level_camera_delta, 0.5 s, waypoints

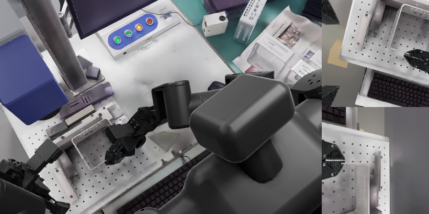R -169 1040 240, -57 71 -41, -57 1 82, 3. L -291 933 113, 20 98 0, 77 -15 -62, 106. Camera 1117, 0 93 38, 100 0 0

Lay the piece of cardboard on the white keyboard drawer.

R461522483500500501497 L494498497500498501501
